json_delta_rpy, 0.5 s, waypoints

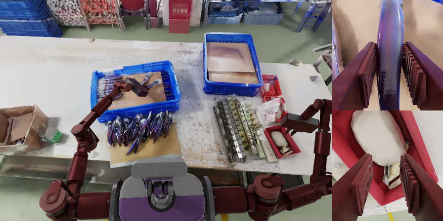R 412 -769 122, 0 -1 -100, -33 -94 1, 24. L 837 108 99, 50 -51 -70, -75 -65 -5, 22. Camera -144 -26 1221, 57 0 -82, -3 -100 -2

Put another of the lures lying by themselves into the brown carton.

{"right": {"position": {"x": 0.2, "y": 0.1, "z": 0.2}}, "left": {"position": {"x": -18.7, "y": 38.9, "z": 87.2}, "rotation": {"roll": 0.8, "pitch": 1.8, "yaw": 7.7}, "grip": 0.00}}
